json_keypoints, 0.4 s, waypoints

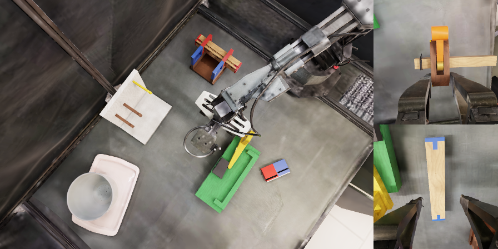R 115 -132 75, 0 1 -100, 100 3 0, 51. L -180 153 126, 1 -6 -100, -99 15 -1, 24. Camera 97 35 766, 12 -14 -98, -77 -64 0
{"right": {"points": [114.4, -132.8, 194.7, 79.2, -132.9, 74.6, 150.4, -130.6, 74.9]}, "left": {"points": [-180.6, 160.1, 245.8, -201.5, 156.5, 125.7, -158.3, 150.1, 126.3]}}

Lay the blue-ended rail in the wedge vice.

{"right": {"points": [110.5, -132.1, 150.0, 75.0, -131.9, 30.0, 146.4, -128.7, 30.2]}, "left": {"points": [-180.5, 160.3, 245.7, -189.8, 155.0, 125.8, -170.0, 152.1, 126.1]}}
